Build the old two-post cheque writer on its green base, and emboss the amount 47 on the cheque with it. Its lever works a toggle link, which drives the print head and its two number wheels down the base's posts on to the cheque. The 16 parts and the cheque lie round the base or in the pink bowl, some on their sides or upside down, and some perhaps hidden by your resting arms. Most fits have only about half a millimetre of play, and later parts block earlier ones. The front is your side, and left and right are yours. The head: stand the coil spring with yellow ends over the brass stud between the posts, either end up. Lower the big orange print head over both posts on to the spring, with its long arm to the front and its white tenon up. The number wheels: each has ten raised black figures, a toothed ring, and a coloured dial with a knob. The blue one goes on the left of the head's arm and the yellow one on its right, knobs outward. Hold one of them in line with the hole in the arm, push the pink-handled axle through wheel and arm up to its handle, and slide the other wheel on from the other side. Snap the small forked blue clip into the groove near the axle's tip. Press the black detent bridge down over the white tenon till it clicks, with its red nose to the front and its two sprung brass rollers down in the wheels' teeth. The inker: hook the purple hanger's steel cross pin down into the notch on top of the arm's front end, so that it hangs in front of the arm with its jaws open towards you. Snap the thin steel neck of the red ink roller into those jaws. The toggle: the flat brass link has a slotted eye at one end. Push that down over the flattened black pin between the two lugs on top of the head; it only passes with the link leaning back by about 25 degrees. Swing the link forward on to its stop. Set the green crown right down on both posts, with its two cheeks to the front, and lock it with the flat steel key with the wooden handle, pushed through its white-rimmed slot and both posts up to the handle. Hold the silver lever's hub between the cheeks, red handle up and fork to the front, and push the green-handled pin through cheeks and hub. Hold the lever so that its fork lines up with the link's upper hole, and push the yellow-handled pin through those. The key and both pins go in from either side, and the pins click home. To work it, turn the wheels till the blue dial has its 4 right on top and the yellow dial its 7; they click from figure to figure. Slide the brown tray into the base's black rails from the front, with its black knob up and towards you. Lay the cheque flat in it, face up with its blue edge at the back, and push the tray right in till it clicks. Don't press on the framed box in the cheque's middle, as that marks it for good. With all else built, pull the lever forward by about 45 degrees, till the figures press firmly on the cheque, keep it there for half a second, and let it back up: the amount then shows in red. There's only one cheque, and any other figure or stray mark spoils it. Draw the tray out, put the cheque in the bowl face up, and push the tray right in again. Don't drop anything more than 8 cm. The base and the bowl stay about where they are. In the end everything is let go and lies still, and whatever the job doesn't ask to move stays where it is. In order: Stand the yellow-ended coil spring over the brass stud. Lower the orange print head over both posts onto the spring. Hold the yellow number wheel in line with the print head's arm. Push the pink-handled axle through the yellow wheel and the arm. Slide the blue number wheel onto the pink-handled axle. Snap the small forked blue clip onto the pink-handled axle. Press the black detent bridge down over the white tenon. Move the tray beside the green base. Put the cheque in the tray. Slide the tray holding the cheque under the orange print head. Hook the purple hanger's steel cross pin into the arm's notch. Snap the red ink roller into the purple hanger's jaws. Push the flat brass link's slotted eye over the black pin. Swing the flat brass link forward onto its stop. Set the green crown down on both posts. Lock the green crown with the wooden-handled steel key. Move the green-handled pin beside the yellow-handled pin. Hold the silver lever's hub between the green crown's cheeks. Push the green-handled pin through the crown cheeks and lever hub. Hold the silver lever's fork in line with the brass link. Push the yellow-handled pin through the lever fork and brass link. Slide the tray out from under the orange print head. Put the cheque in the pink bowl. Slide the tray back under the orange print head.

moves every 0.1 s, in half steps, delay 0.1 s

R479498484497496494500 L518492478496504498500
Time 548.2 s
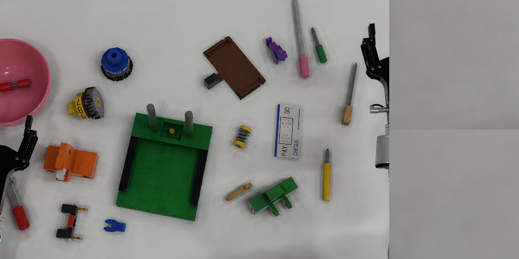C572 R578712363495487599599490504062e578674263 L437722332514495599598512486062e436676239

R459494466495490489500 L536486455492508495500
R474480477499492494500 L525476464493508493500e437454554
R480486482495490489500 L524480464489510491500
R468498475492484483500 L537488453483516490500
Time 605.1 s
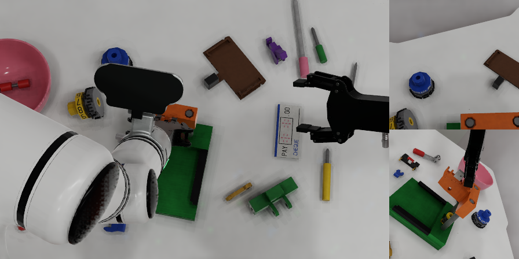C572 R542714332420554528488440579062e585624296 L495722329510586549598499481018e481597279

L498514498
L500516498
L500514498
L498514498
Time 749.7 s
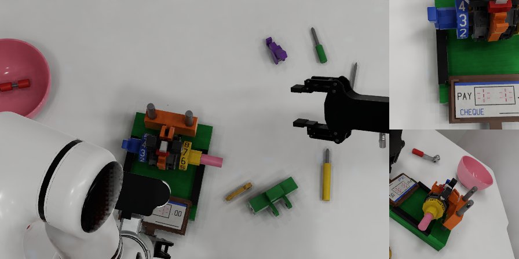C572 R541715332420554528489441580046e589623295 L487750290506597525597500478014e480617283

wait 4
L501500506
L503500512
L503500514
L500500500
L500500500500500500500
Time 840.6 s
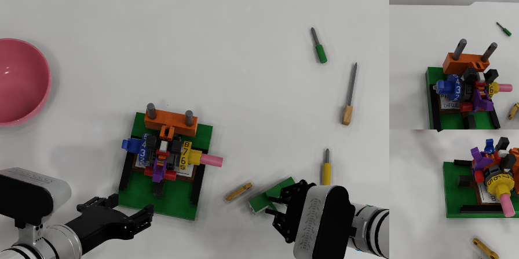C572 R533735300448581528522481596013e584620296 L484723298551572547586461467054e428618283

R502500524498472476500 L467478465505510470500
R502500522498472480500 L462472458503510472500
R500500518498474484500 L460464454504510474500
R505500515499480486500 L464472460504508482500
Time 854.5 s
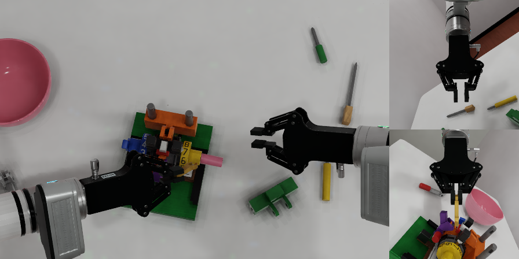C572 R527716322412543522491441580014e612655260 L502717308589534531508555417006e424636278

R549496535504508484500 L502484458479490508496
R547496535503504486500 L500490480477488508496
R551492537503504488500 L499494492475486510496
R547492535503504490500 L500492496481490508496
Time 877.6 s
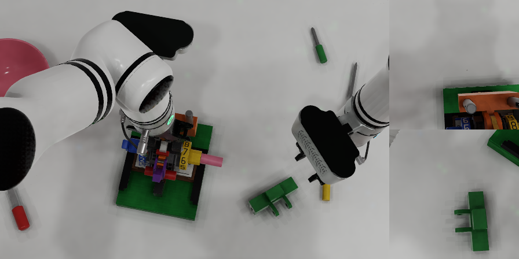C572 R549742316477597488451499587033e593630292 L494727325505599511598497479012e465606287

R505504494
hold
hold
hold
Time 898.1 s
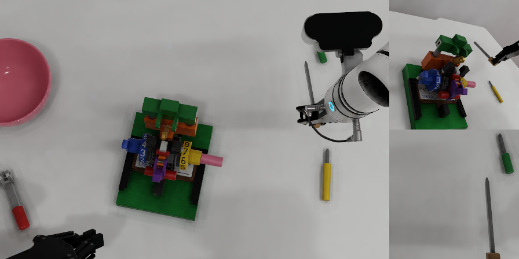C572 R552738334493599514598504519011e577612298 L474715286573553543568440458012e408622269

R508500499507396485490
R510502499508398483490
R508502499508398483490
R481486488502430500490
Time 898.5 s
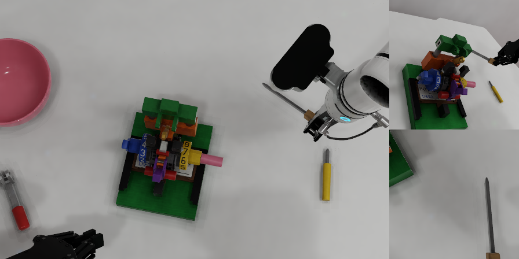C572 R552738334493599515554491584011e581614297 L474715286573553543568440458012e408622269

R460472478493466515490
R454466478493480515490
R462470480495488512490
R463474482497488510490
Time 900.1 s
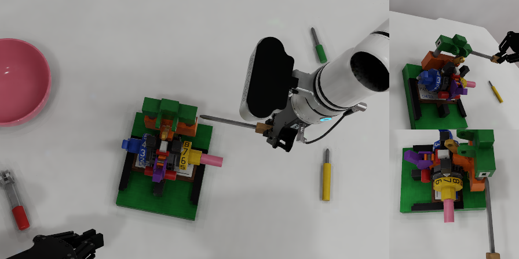C572 R532726327475597506520499598011e585612296 L474715286573553543568440458012e408622269

hold
hold
R500502500500498502490
hold
R498502500
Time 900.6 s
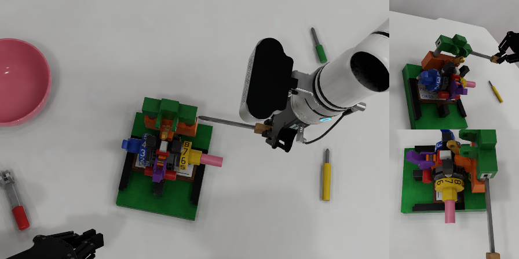C572 R532726327474597505519499598011e585612296 L474715286573553543568440458012e408622269

R492502501
R490500501
R490498501
R490498501
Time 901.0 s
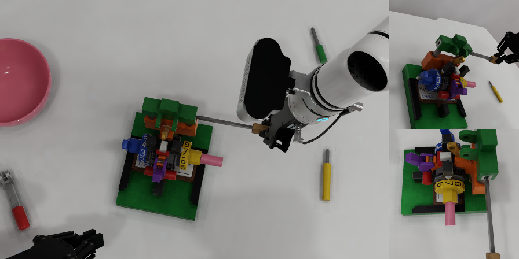C572 R531727327474596505519500598011e585613297 L474715286573553543568440458012e408622269

R490500501
R490500501
R490500501
R500500500
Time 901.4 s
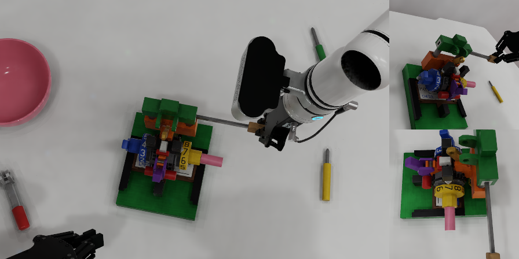C572 R530727327474596505519500598011e583613297 L474715286573553543568440458012e408622269

R500500500
hold
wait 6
R494500501
R488500503
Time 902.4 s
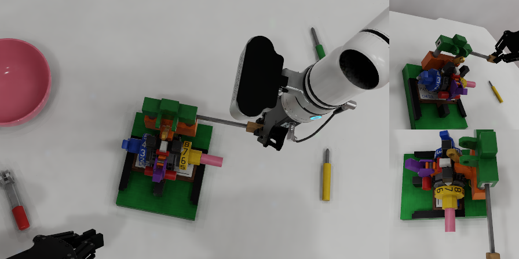C572 R529727327474596505519500598011e583613297 L474715286573553543568440458012e408622269

R486500503
R486500503
R486500503
R486500503
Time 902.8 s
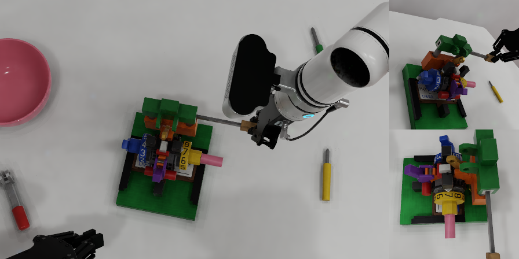C572 R527727328474596505519500598011e581614298 L474715286573553543568440458012e408622269

R486500503
R486500503
R488500501
R488500503
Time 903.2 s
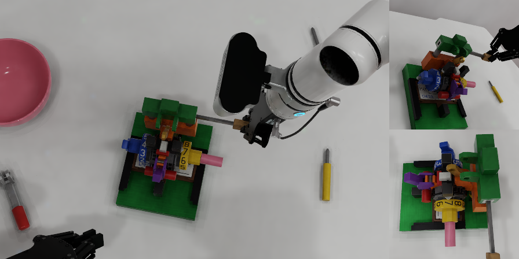C572 R524727328474596505519500598011e579615298 L474715286573553543568440458012e408622269

R486500503
R486500503
R486500503
R486500503
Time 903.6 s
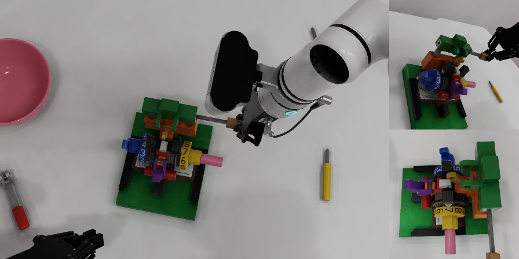C572 R522727329474596505519500598011e577615298 L474715286573553543568440458012e408622269

R488500501
R488500503
R486500503
R486500503
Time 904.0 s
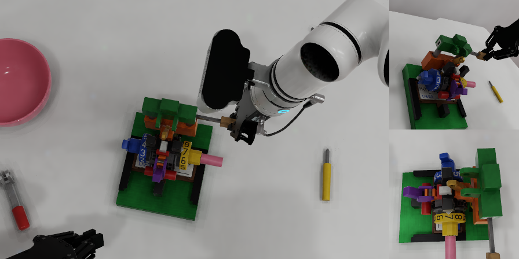C572 R519727329474596505519500598011e575616299 L474715286573553543568440458012e408622269

R486500503
R486500503
R488500503
R488500503
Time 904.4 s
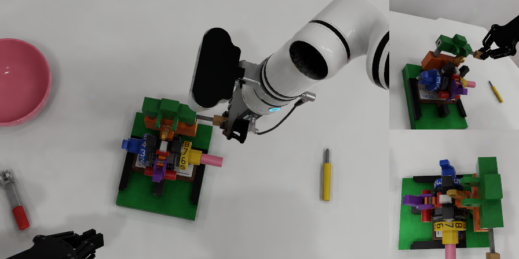C572 R517727330474596505519500598011e572616299 L474715286573553543568440458012e408622269

R486500503
R500500500
R500500500
hold
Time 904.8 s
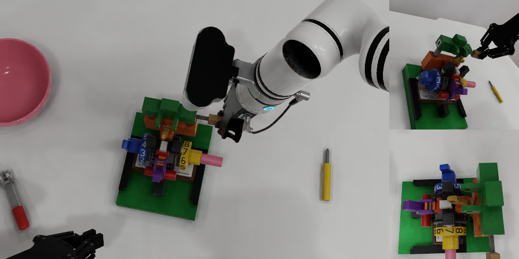C572 R515727330474596505519500598011e571616299 L474715286573553543568440458012e408622269

hold
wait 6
R494500501
R488498503
R486498503
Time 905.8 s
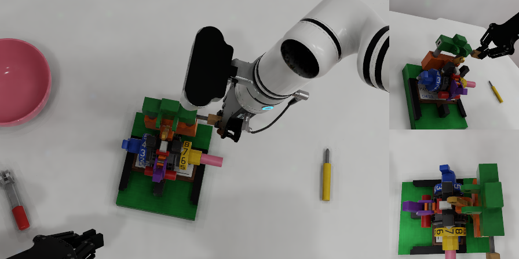C572 R515727330475597505519500598011e571617299 L474715286573553543568440458012e408622269

R500500500
R500500500
hold
hold
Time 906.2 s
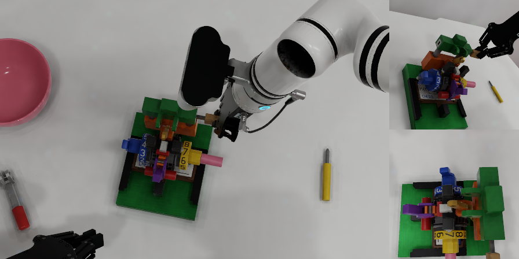C572 R514727330474596505519500598011e570617299 L474715286573553543568440458012e408622269

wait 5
R494500501
R488498503
R484498502498500500490
R488498501
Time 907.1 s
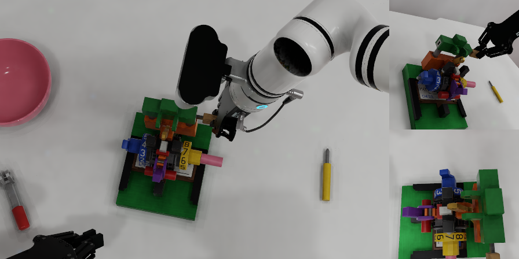C572 R513727330474597505519500598011e569617299 L474715286573553543568440458011e408622269

R488500501498498502490
R486500503
R486500501
R492500499
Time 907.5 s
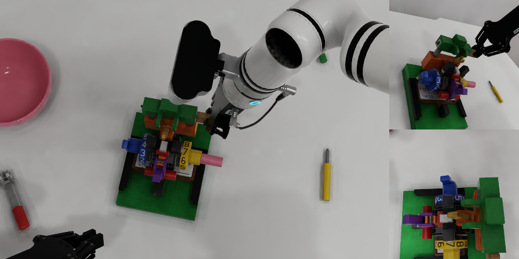C572 R511727331474596503519502598011e567619299 L474715286573553543568440458011e408622269

R494500499
R496500500498500500490
R500502498
hold
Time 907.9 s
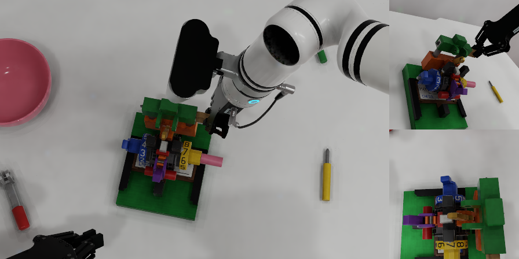C572 R511727331474597502519503598011e566619299 L474715286573553543568440458011e408622269

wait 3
R500500500
R502500500500500498490
R502500500500500498514
R500500500500500498513
R500502500500500500511
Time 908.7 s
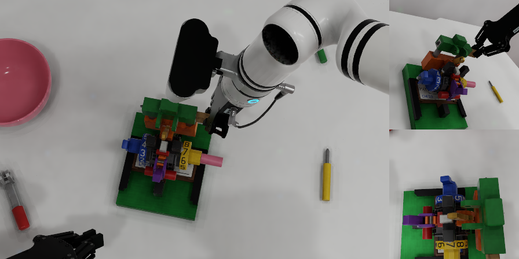C572 R511727331475597502519503598017e566619299 L474715286573553543568440458011e408622269

hold
hold
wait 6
R510476501
R520454502
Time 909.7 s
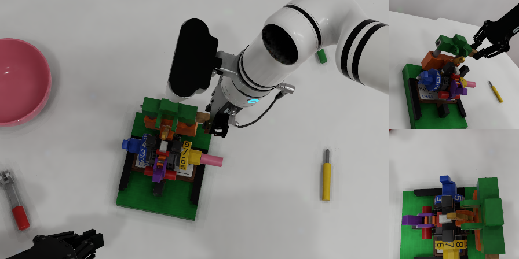C572 R511726330475597502519503598023e567618299 L474715286573553543568440458011e408622269

R544460522504514498495
R561482536506524499495
R559494534506520499500
R553504531508526501500
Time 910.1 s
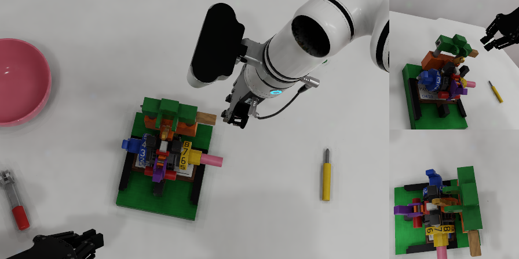C572 R519721334475597506528501596020e573613299 L474715286573553543568440458011e408622269

R551514529510532503500
R555520529510534503500
R549520529510534503500
R546520526510534503500
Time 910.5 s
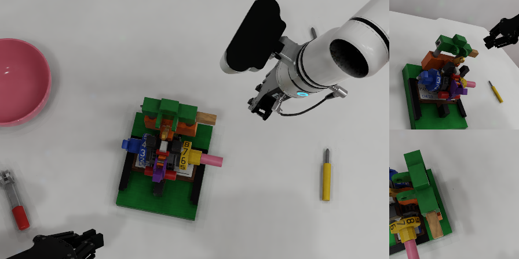C572 R529724339476596517551497586019e578610298 L474715286573553543568440458011e408622269

R544518526510534505500
R540516528512532505500
R540518528512532505500
R534518525511530507500
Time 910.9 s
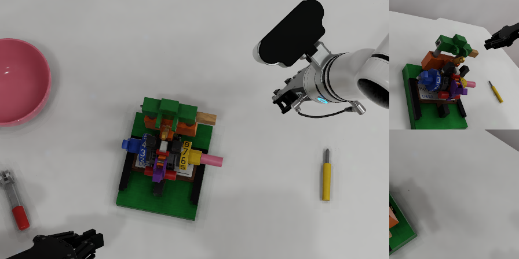C572 R540729344480593530573494568019e576608298 L474715286573553543568440458011e408622269

R530518525511528509500
R528520525511526509500
R526524525511530511500
R534534523511532511500
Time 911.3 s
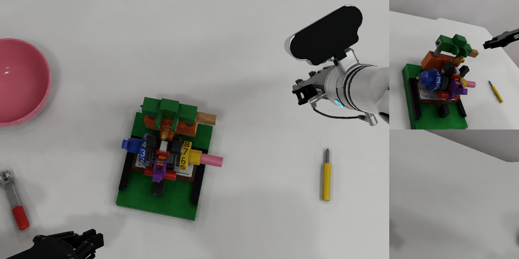C572 R549734350483590541587494549019e563610299 L474715286573553543568440458011e408622269

R538536522509528511500
R529530511505520507500
R525528510504514504500
R519526512504508504500
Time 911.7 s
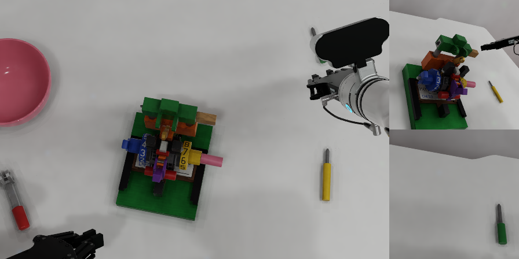C572 R556740354486586549594497533019e561618299 L474715286573553543568440458011e408622269

R523526508502508504500
R518522506502508504500
R512516505502506502500
R510514503
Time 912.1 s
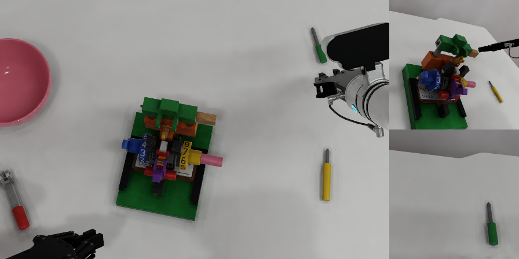C572 R560745356486584552596499527019e564624299 L474715286573553543568440458011e408622269

R510510505502504502500
R510512503
R510512505500504502500
R508510505500504502500
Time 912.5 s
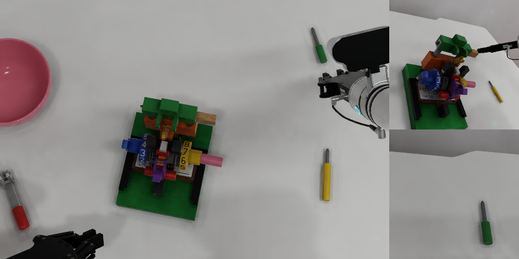C572 R562747357487584553597500525019e565627299 L474715286573553543568440458011e408622269

R506506501
hold
hold
hold
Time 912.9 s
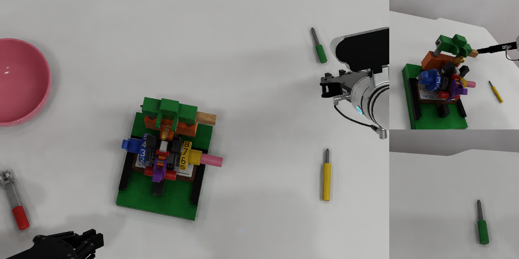C572 R563748357487584553597500524019e567629298 L474715286573553543568440458011e408622269

R492504525
R488508547
R495504534
R504510524
R499510530
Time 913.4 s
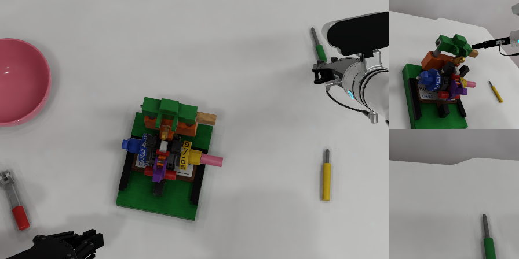C572 R560749364486584553597501524019e570632297 L474715286573553543568440458011e408622269

R503508530
R515508515e525524490
R511512509
R509512511
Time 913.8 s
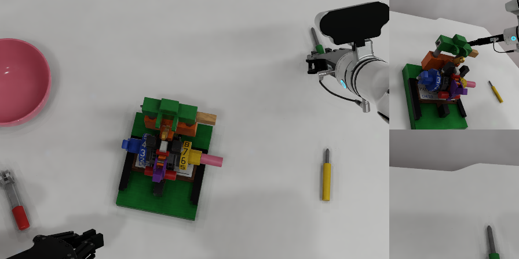C572 R558751369486583554597501524019e577638295 L474715286573553543568440458011e408622269

R507516509
R508520505
R513520495496508504500
R503520494498506502500
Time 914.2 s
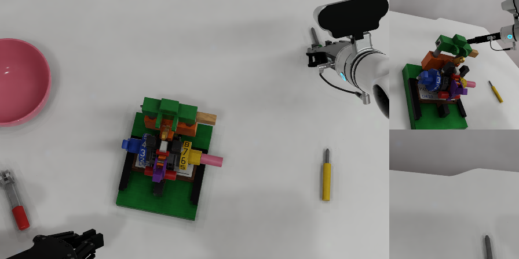C572 R559752372487583554597500524019e581646290 L474715286573553543568440458011e408622269

R498514504
R496510502
R498506496498500502481
R500500498498500500481
